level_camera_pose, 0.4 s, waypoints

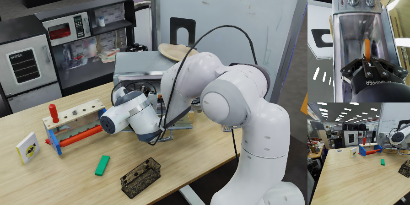R -13 778 1023, 42 27 86, -9 96 -26, 16. Camera 915, 0 63 78, 100 0 0
R497694506542527586491596474016

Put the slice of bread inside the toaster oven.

R495695510541526588489597476000
